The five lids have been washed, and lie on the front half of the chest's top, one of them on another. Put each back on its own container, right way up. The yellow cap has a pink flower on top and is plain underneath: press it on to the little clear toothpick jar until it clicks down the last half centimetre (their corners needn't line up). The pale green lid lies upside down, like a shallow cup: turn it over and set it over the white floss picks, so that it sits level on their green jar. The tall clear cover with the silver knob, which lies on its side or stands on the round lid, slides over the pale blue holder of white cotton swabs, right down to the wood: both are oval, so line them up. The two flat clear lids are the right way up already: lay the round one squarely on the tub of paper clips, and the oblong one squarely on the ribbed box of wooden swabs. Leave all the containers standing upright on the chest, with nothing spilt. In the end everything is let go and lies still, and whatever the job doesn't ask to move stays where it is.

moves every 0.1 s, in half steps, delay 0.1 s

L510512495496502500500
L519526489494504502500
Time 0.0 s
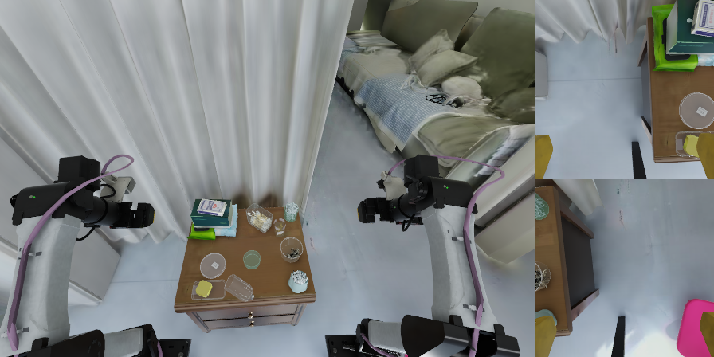C546 R582634346502590544600498500095 L410631341501587549600497502094

L540558475486508503500
L559576465482512503500
L572594458480514504500
L574602456479514506500
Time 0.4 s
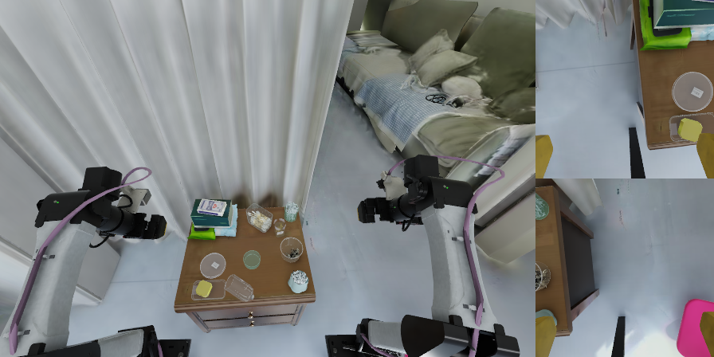C546 R582634346502590544600498500095 L419641336506592538600496494094

L576610458479512506500
L575610460479510506500
L573610464479508506487
L573612466479508506487
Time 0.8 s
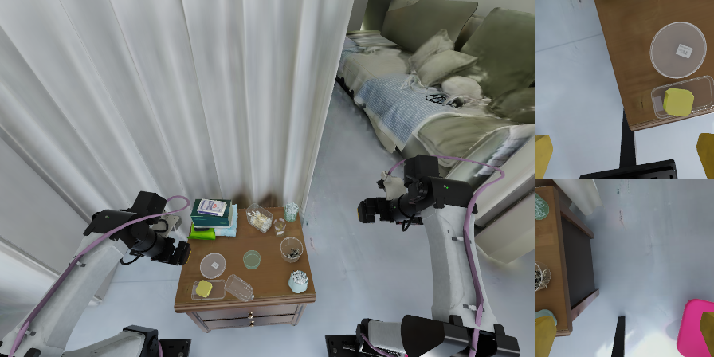C546 R582634346502590544600498500095 L433661327507597521598497481092

L573616468479508506481
L575622468479508506488
L564614473482506505491
L558604481486502503500
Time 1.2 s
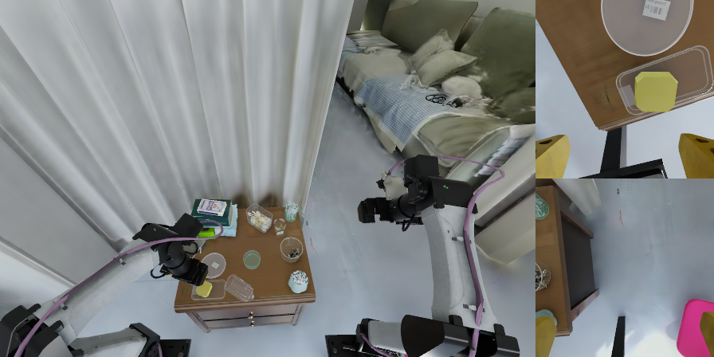C546 R582634346502590544600498500095 L446681319505600506596497471070

L541578491492498499500
L530560498
L518532501
L510516501
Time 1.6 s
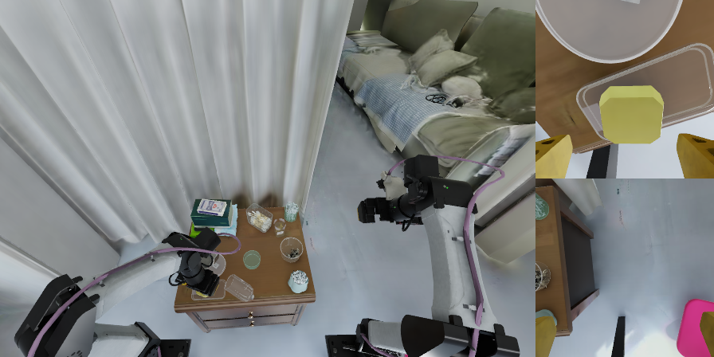C546 R582634346502590544600498500095 L451694317503600501595498469068

L504508496
L499506492
L497506488494500502500
L497506488494500504500
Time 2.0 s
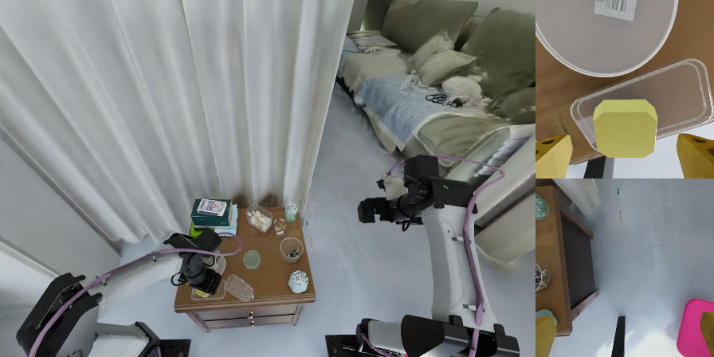C546 R582634346502590544600498500095 L453694318504600503595497470068

L497506488494500504500
L497504490
L496502494
L496500496
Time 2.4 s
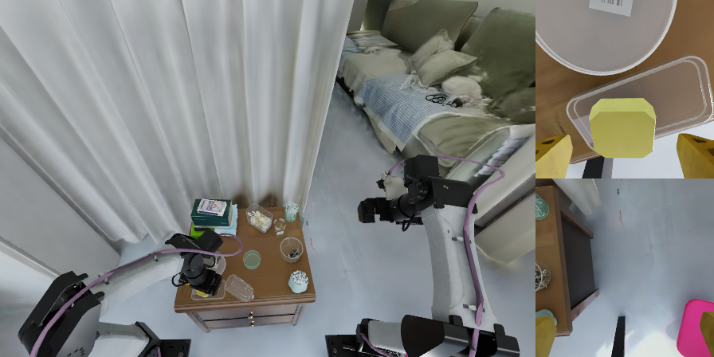C546 R582634346502590544600498500095 L453695318504600502595497470068

L496500496
hold
hold
hold
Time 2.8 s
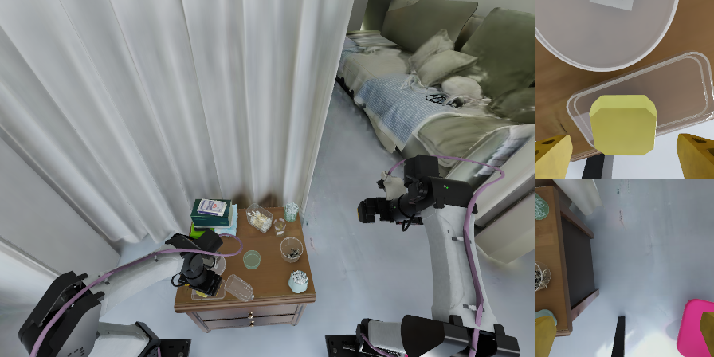C546 R582634346502590544600498500095 L453695317503600501595497470068

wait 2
L500512500
L500526500
L500536502
L504538506502500496500
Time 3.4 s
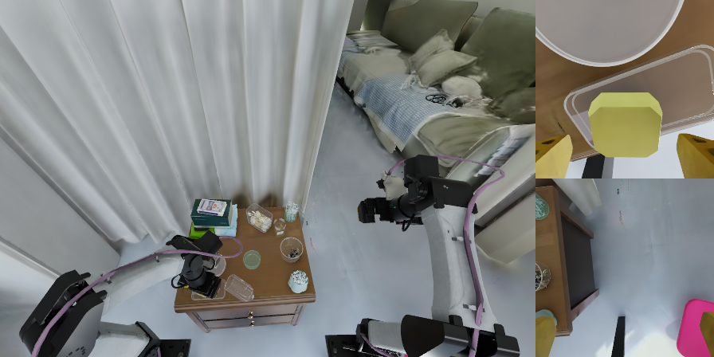C546 R582634346502590544600498500095 L452697315502600499595498470068

L509522513504498494500
L511508515506500494500
L511500515506500494500
L509498513
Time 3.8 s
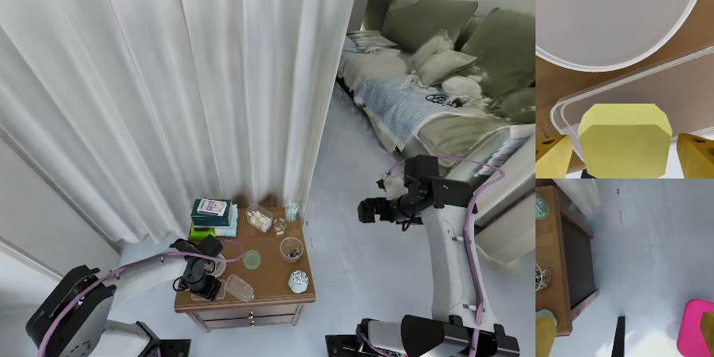C546 R582634346502590544600498500095 L452701315502600499595497470068

L507498511
L505498508
L505498508
L504498506
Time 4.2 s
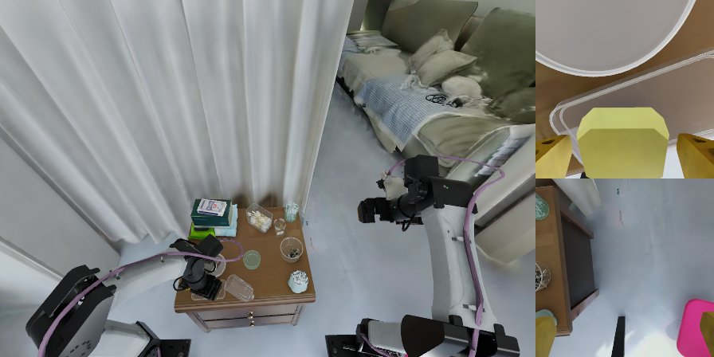C546 R582634346502590544600498500095 L452701316503600499595497470068

L504498504
hold
hold
hold
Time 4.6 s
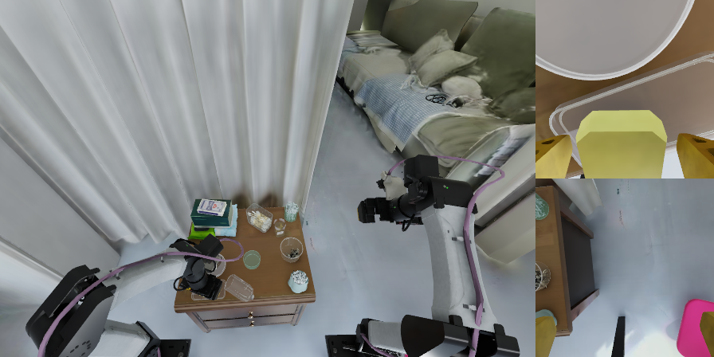C546 R582634346502590544600498500095 L452701316504600500595496470068

L500498502500500500473
L500498502500500500473
L500498502500500500485
L502498502500500500489
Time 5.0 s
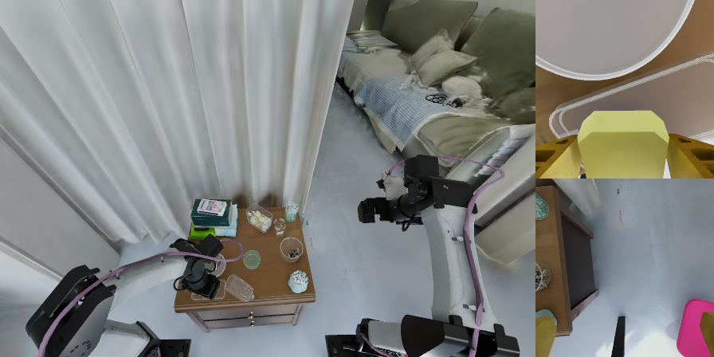C546 R582634346502590544600498500095 L452701316504600500595496470053

L502500502500500500489
L502498504500500500489
R486506503499498508500 L504476504502500498490
R469512506497494516500 L507452507506500496490
R431526513491488537500 L525414516521500488490
R398538518486484555500 L540386523536500477490
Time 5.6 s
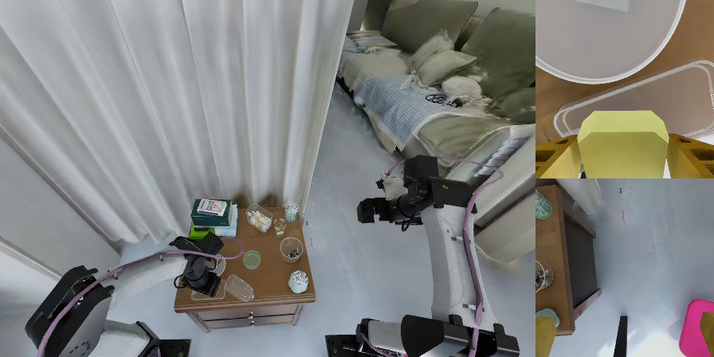C546 R581635347499590543600501501095 L454698318505600502595496470053

R368550524478480571500 L561382535553500464490
R350552524474478578500 L575392542564498455490
R344546524467480582500 L586412553569496445490
R340540523463482581500 L595424566575494438490
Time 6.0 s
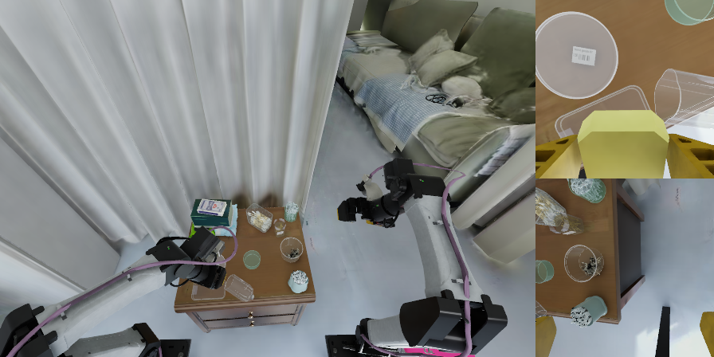C546 R564643349468590530595531508095 L463679321525593527593485465053

R338536521457484581500 L600436576578492430490
R338534517454486579500 L610430585580492422490
R340530513448488576491 L617420594583492410490
R343528512444488574491 L623402596586494401490
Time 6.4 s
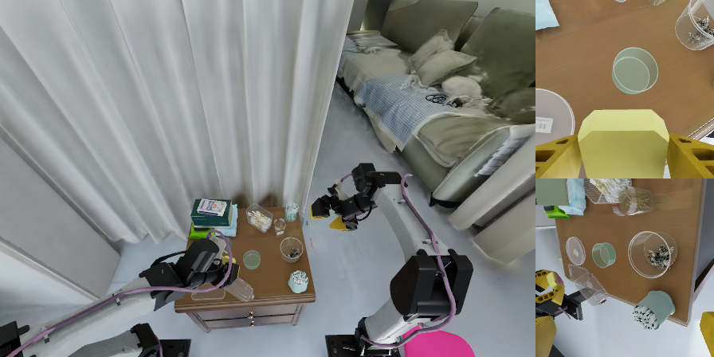C546 R541652353436577506577564504093 L476676328549569553586470459053

R343524508438488569490 L617396592582496400490
R345522506434488567495 L614392585580498398490
R356512501439490559500 L595392570574500408490
R368498500446492554500 L578392556565500417490
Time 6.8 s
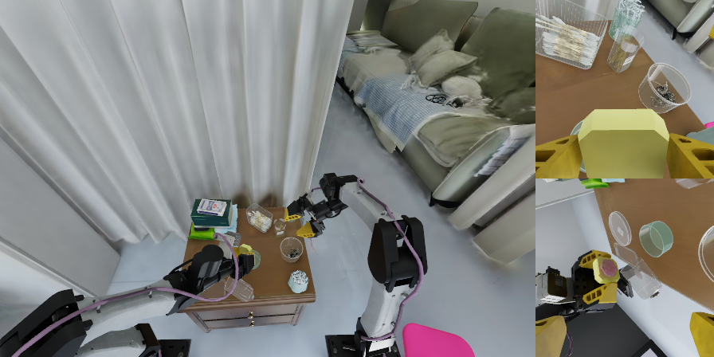C546 R518661355418553479556581485081 L489675338564539566576458451053

R398482496461496541500 L551396536554500432490
R422474492471498532500 L529400516542500445490
R454470496482502523500 L510406503533500459490
R476476500487502517500 L502424496524500472490
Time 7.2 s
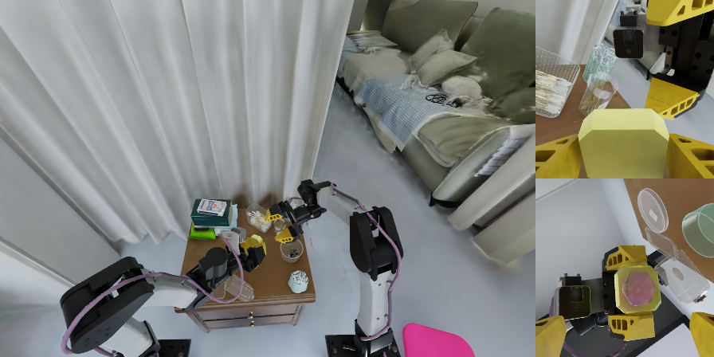C546 R504663354412534469543585471081 L497669344570512570566450443053

R488484497489502511500 L499454492516500481490
R492484495491500509500 L497472492511500489490
R494486494493500507500 L497478492509500491490
R495486492493498507500 L496484494507500493490
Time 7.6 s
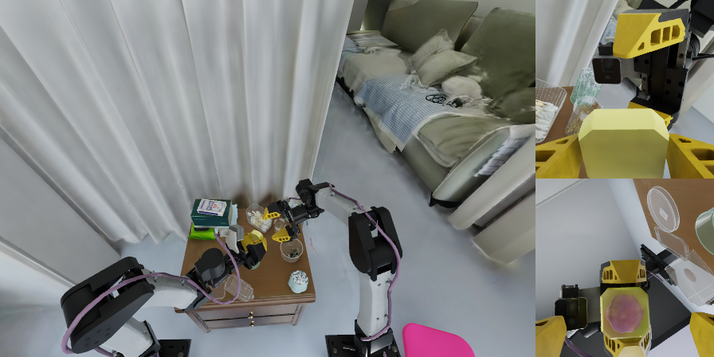C546 R502662355410531469541586468081 L498663344571502571562449440053

R496490494496498506500 L496488498504498494490
R496492494496498504500 L498492500
R496496496
R498498498
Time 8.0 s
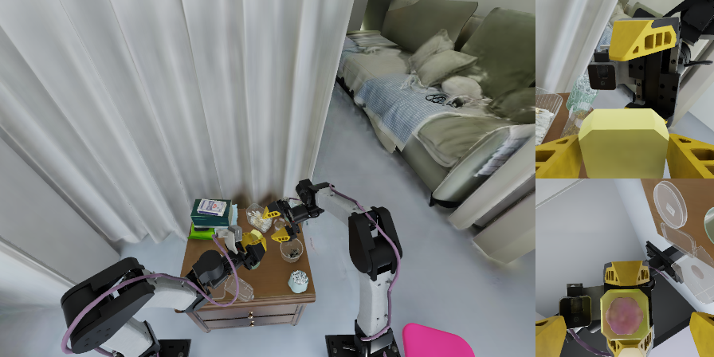C546 R502661354409528468538586466081 L497661344571497571560449438053

L498504500
L500506500
L500504500
R500502504
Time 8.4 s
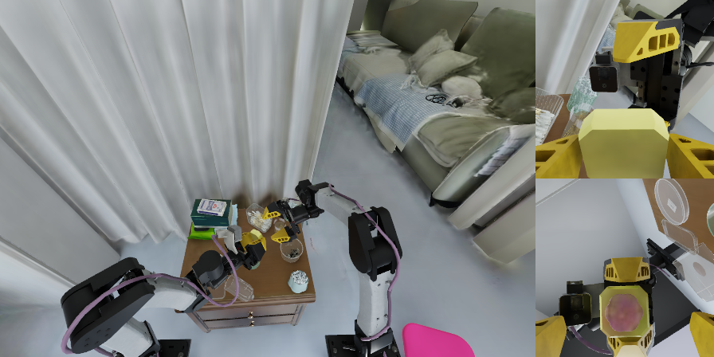C546 R502660354409527467538586466081 L497661344570497571560449439053

R500504502
R500504502
hold
hold
hold
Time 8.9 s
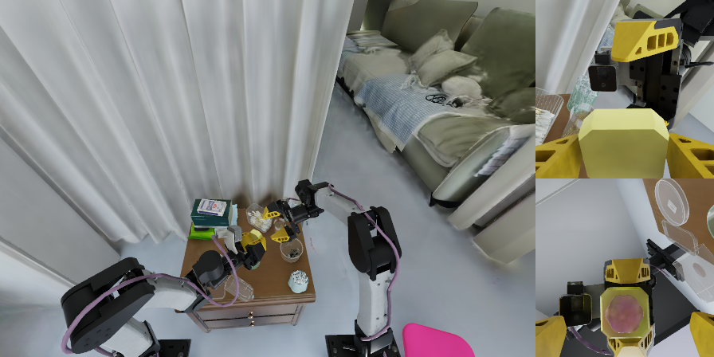C546 R501661354409527467538586466081 L497661344570497571560449439053

hold
hold
hold
hold
hold
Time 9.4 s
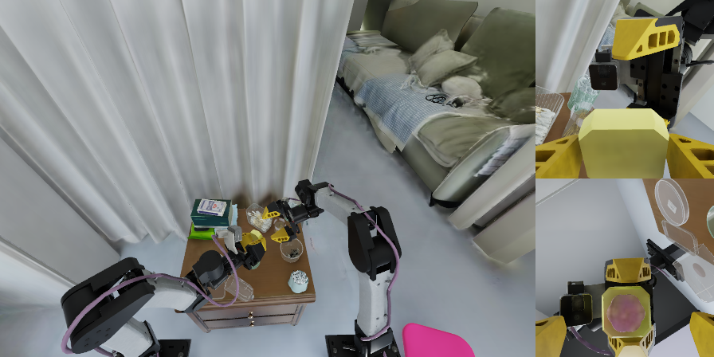C546 R501661354409527467538586466081 L497662344570498571561449439053

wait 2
R491500491
R481500482
R469500465
R460492453504500498500
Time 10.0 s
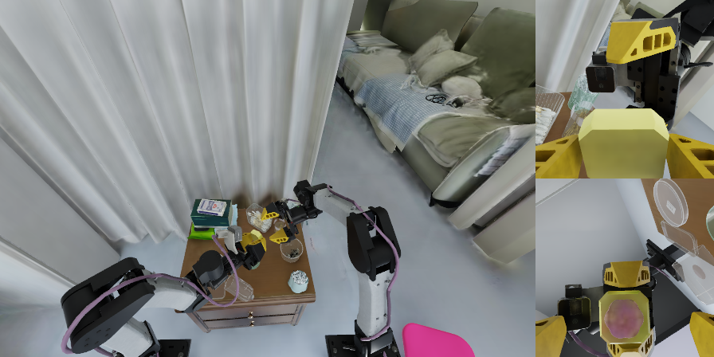C546 R500663353410527467539585465081 L497662344570498571561449439052

R463478459508500501500
R470472474512502503500
R485478493510504503500
R496488500506506500500
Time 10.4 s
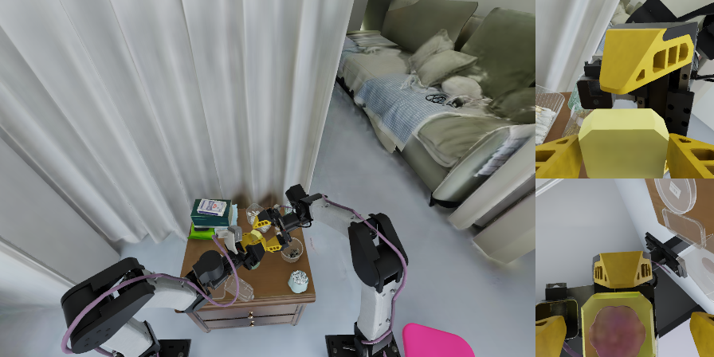C546 R494662346411527465540585466081 L497662344570498571561449439052

R500490502506504498500
R502490498506502498500
R502488494506502498500
R502488494506502500500
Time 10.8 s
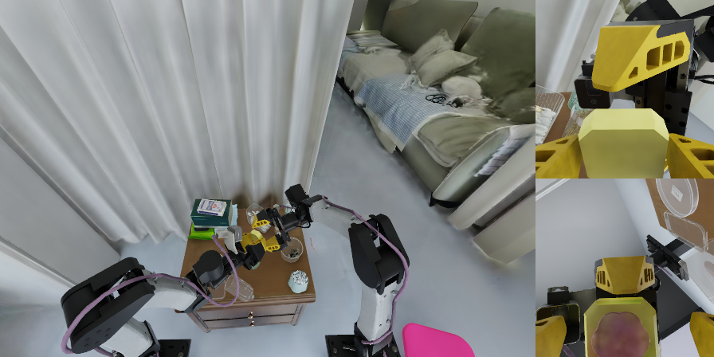C546 R493662347410528466539585465081 L497662344570498571561449439052

R502488494
R502490496
hold
hold
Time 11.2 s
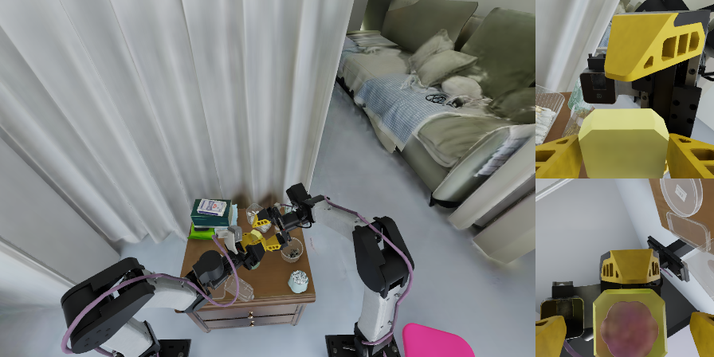C546 R494660346410528467539586467081 L497662344570498571561449439052

R500504498
hold
hold
hold
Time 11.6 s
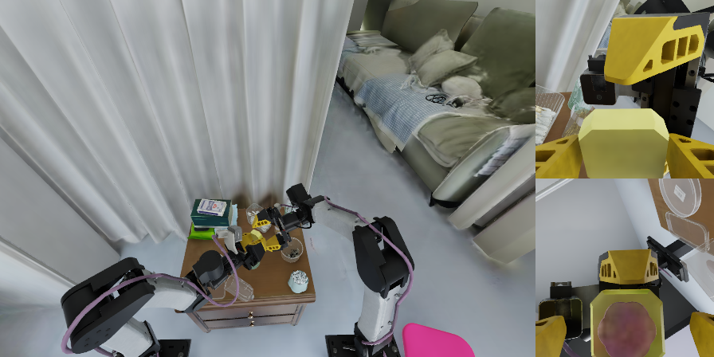C546 R494661346410528467539586467081 L497662344570498571561449439052

hold
R500500500500500500460
R500500500500500500460
R500500500500500500478
R500500500500500500488
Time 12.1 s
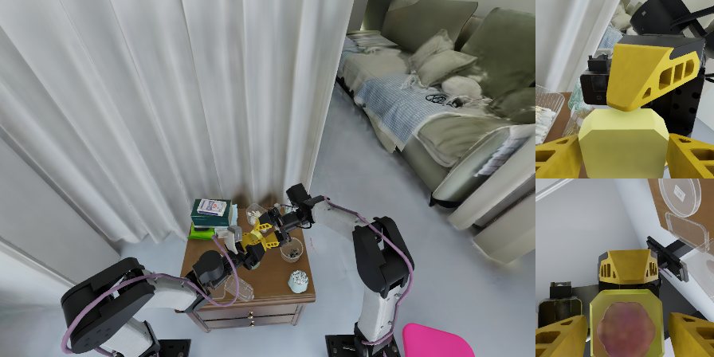C546 R494661346410528467539586467053 L497662344570498571561449439052

R500500500500500500488
R500500500500500500488
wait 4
L500500500500500500522
L500500500500500500522
L500500500500500500516
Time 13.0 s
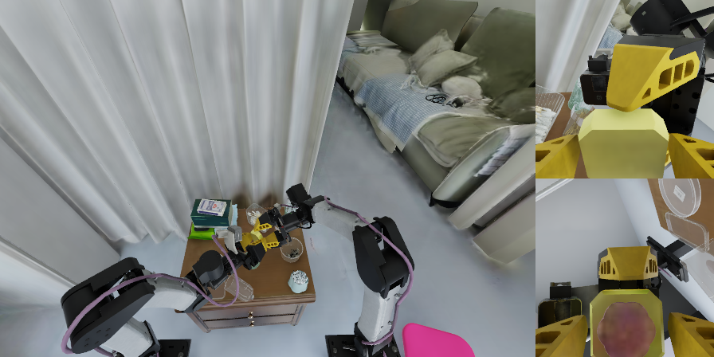C546 R494661346410528467539586467053 L497662344570498571561449439065

hold
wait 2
R513502515504500496490 L481498486500498504500
R528502530507502493490 L464498473500498506500
R547510560530504476490 L421494460496488520500
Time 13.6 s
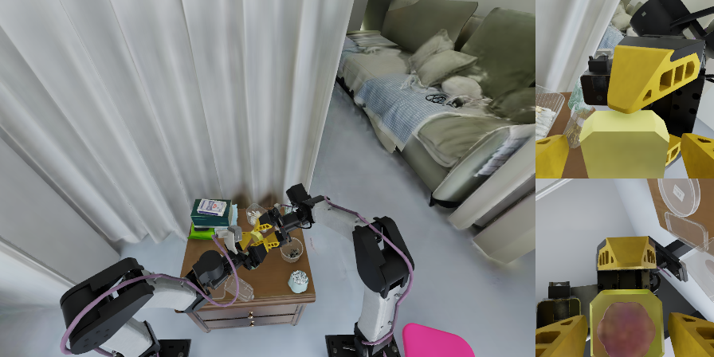C546 R494660346410529467539586468053 L496661343570498571561449439073

R564526583548508458490 L385500455491480535500
R569550586565510437490 L359506463482470553500
R568564578574510424490 L345526476473464566500
R563568571581508414490 L340564489455460581500
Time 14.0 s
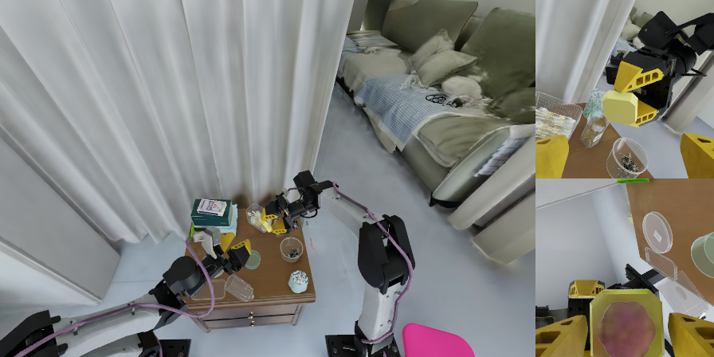C546 R501660357416551482553584489053 L481648336564498577568454442073

R560554573590506409490 L340580495441460590500
R552538574594502407490 L336574493433464589500
R552536578596502405490 L331570485427466582500
R554546577586506408490 L333562477420474572500
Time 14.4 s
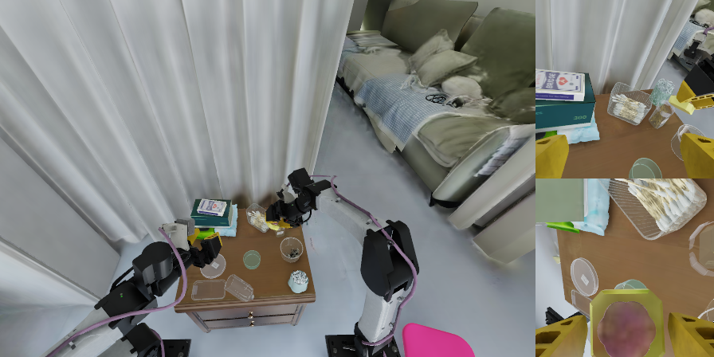C546 R506669363445583510583553517053 L457645339540528587590471468073

R554552573577508412490 L342554471417480562500
R547544566560508433490 L352546470412488547500
R537532559548508450490 L360538467411492535500
R530518551532508470490 L380528464418498522500
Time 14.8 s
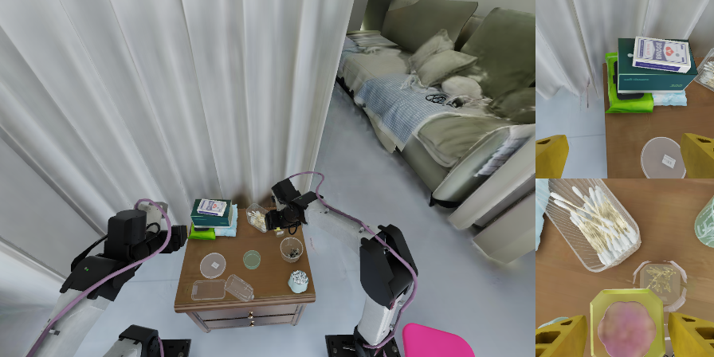C546 R510678368477590538595511529053 L429645342508564577600491497073

R521510538522506482490 L401520464427502510500
R512506527513504489490 L439522463442508501500
R506508521509502491490 L463514463456508497500
R505510514505502492490 L491514467470510496500
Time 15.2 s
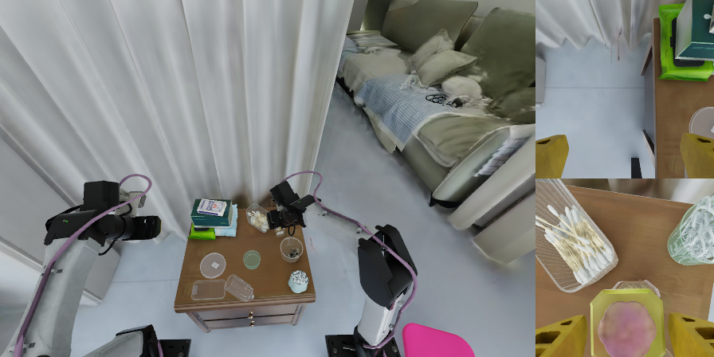C546 R512679372485587547596501528053 L411646343498585553600499506073

R505510512502502494490 L504514472478510494500
R503512510 L508514477484508495500
R501512508 L507512483488504495500
R502510506 L505510486492502495500
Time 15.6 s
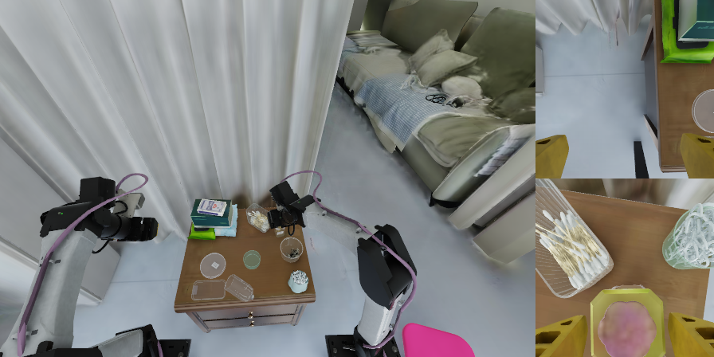C546 R513680373487586549596499527053 L410647341500589546600498502073

R500504504 L503508490492502497500
R500496504 L503508492494502498500
R500494504 L502506494
R500494502 L500502496
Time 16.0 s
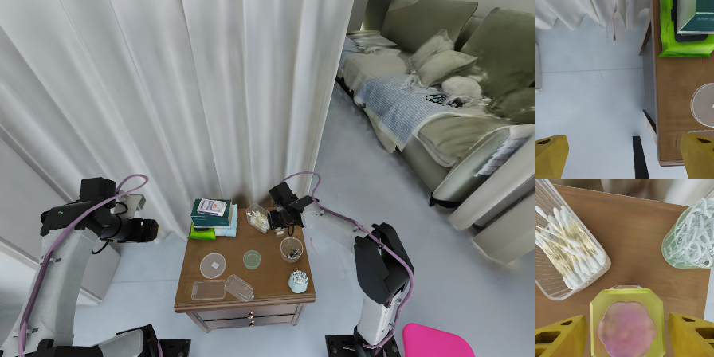C546 R513681373489587548596498527053 L410648340502590543600497502073

R500494502
R498494502
R498494502
R498496502
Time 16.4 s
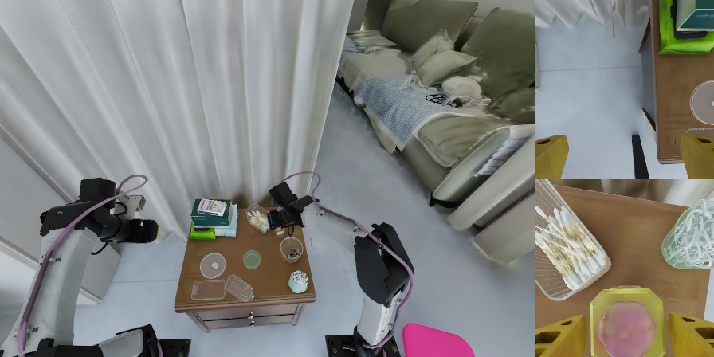C546 R513681373488587548596498527053 L410648339502590543600497501073

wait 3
R502506500
R502512500502500498490
R502516500
R502520498
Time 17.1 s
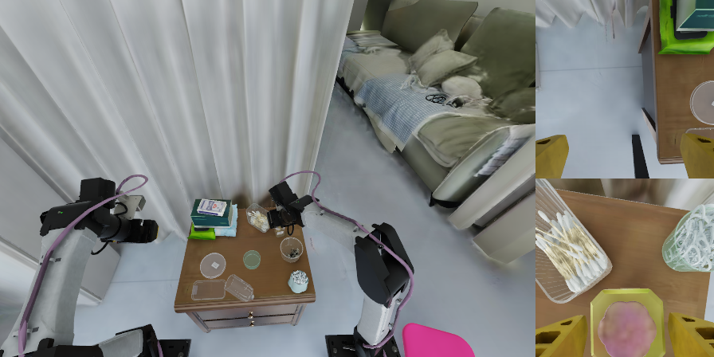C546 R513680374488586549596498527053 L410648339502590543600497501073

R506522496
R509522493
R509522493
R509522493
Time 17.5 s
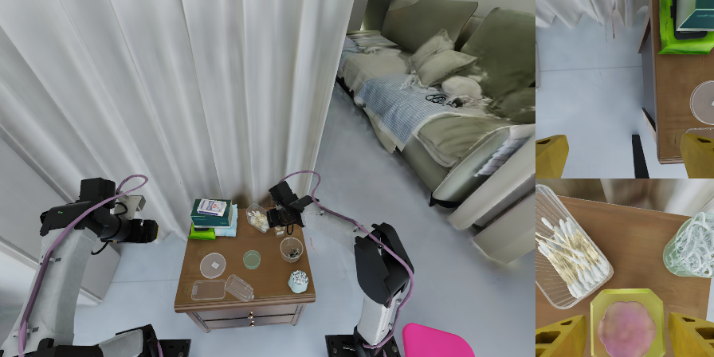C546 R512680375487585551596499527053 L410648339502590543600497501073

R509522491
R509518493
R504512496
R502506498
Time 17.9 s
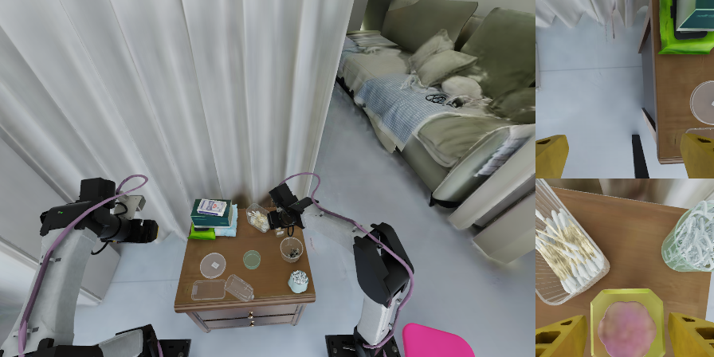C546 R513682374489586550596497527053 L410648339502590543600497501073

hold
hold
hold
hold
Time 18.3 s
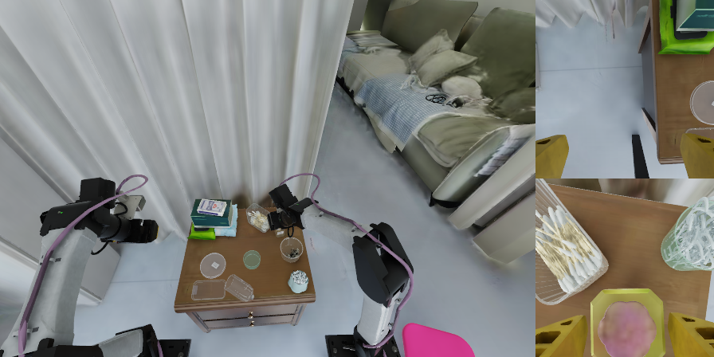C546 R513683374489586550596497527053 L410648339502590543600497501073

R500504500
R500508500
R500514500
R500518500
R498520502
R498520502
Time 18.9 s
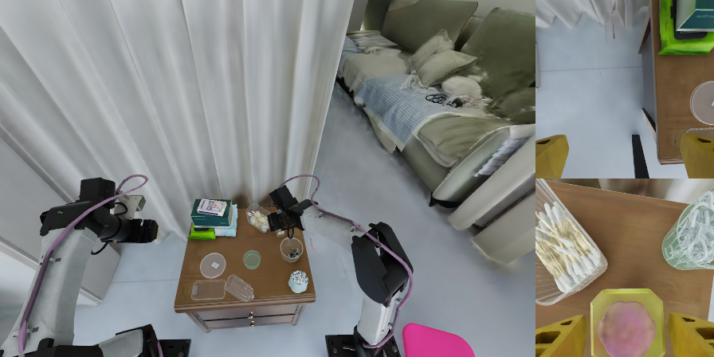C546 R514685374489586550596497527053 L410648339502590543600497501073

R498522502
R498524502
R500530500
R500538496
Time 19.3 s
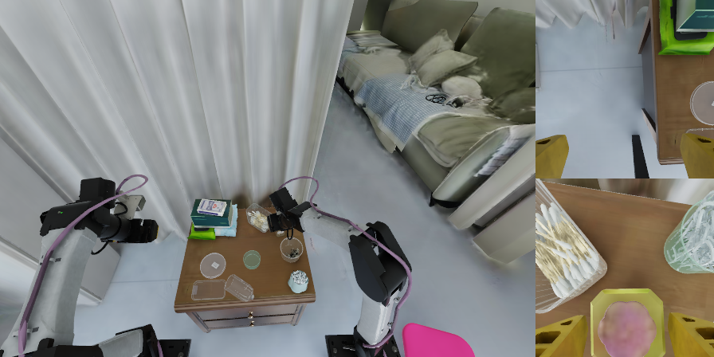C546 R513687375488585552596497527053 L410648339502590543600497501073

R503538492492500497490
R505540488490498497490
R507530485488498495490
R507520483488498495490
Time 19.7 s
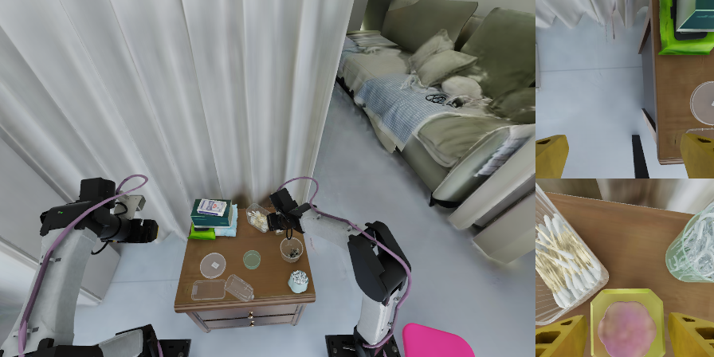C546 R512687376487583554596498526053 L410648339502590543600497501073

R506516480486498495490
R508512481486498495490
R508510481486498495490
R508512481488498495490
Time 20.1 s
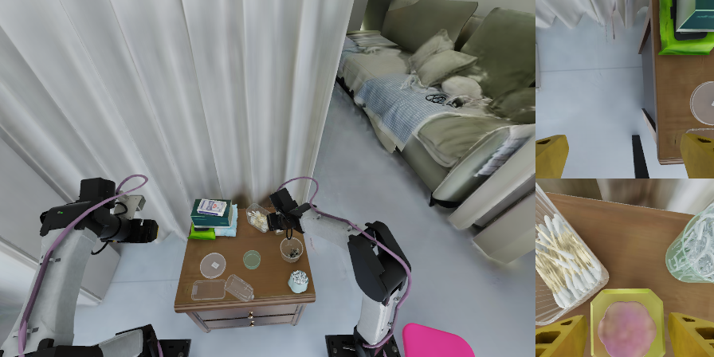C546 R512686376487583554596498526053 L410648339502590543600497501073

R505512482488498497490
R505512482488498497490
R507512483488498497490
R505512482488498497490
R505512482488498495490
R505512482490498495490
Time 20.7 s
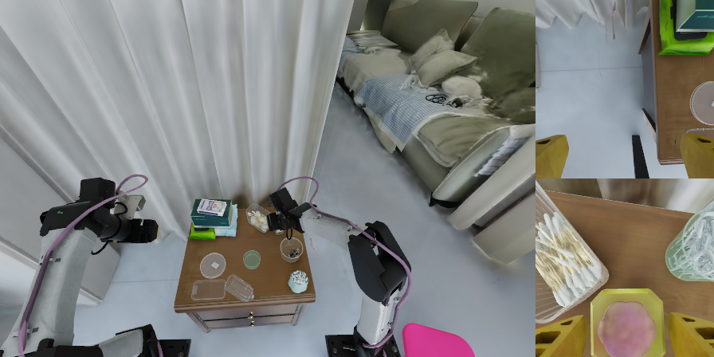C546 R513686376488584553596497527053 L410648339502590543600497501073

R505512486492500497490
R503512490494500498490
R503510492
R502508494
